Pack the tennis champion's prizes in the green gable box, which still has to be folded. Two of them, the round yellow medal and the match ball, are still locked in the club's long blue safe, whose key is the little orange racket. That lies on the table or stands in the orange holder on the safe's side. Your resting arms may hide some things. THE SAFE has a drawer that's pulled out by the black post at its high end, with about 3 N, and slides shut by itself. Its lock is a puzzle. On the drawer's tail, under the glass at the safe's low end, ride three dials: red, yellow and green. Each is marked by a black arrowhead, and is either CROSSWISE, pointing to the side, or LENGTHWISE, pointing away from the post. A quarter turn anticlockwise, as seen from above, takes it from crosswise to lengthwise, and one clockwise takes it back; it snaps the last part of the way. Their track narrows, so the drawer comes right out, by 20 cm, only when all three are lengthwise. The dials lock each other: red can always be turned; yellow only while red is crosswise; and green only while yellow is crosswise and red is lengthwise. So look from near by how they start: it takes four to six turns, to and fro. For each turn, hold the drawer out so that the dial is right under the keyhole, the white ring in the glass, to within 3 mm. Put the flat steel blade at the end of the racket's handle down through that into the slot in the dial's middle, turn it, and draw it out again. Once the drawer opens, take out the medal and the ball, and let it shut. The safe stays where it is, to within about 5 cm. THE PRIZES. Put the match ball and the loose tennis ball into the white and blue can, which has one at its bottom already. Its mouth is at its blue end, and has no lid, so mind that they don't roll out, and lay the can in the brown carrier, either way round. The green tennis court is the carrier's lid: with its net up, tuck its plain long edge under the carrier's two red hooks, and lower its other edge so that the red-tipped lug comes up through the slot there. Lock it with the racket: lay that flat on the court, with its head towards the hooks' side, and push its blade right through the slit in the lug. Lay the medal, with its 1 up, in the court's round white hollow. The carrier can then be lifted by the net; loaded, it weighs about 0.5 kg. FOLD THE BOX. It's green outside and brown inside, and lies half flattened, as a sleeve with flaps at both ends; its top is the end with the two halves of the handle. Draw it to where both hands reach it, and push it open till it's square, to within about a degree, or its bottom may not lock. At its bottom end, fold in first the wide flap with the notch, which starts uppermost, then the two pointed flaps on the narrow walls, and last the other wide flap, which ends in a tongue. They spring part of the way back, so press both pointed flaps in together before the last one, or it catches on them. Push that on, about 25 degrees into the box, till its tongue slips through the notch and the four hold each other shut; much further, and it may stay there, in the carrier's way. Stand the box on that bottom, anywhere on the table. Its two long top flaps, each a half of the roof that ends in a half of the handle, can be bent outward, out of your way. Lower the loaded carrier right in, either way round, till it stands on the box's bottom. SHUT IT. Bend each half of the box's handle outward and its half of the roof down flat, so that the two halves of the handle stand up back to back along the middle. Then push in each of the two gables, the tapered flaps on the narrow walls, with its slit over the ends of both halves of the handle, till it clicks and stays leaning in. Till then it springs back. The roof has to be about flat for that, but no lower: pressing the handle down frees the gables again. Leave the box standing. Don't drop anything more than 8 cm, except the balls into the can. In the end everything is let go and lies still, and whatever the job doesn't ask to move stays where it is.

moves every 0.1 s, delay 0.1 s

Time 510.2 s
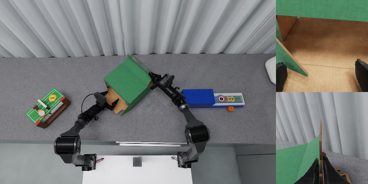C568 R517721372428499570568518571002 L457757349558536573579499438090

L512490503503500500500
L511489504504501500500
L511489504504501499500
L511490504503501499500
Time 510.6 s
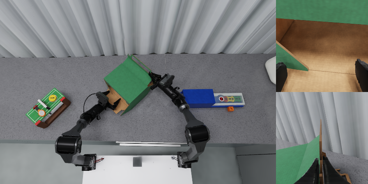C568 R517721372428499570568518571002 L460757350558536573579499438090

L510489504503501499500
L508490503503500500500
L506490501
L504490501
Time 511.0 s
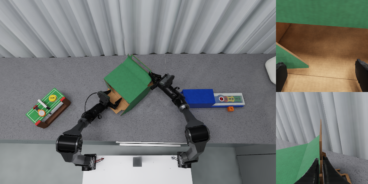C568 R517721372428499570568518571002 L461757351558536573579499438090

L504490500
L503490500
L503490500
L503490500
L503490500
L503490500
L503491500
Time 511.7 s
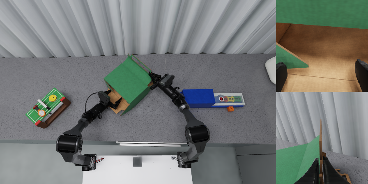C568 R517721372428499570568518571002 L462757351558536573579500438090

L502492500
L501494500
L500495501
L500495501
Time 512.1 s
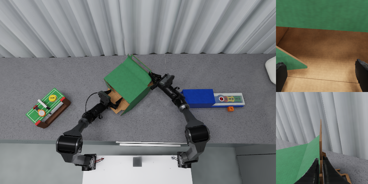C568 R517721372428499570568518571002 L462756351558535574578500438090

L500495500
L500495500
L500495500
L500495500
L500495500
L500496501
L500498501
hold
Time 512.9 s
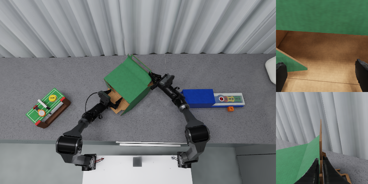C568 R517721372428499570568518571002 L462755351558534574578501438090

hold
L507498505
L515497508
L513499507
L506504504
